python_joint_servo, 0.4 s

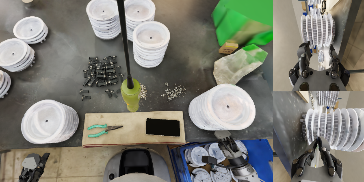R joints -159 -68 138 -132 -130 13 -32, 256 -376 69, 94 32 -12, 11 4 99, 4. L joints 164 -81 -137 -128 127 24 47, 180 400 84, 96 -28 -9, -8 2 -100, 60. Camera 246 -2 693, 32 -1 -95, -3 -100 0
right.servo_j([-2.777, -1.180, 2.404, -2.304, -2.261, 0.234, -0.561])
right.gripper.move(0.004)
left.servo_j([2.866, -1.406, -2.390, -2.227, 2.209, 0.413, 0.821])
left.gripper.move(0.060)

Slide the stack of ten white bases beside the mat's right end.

right.servo_j([-2.761, -1.268, 2.405, -2.321, -2.294, 0.214, -0.626])
right.gripper.move(0.000)
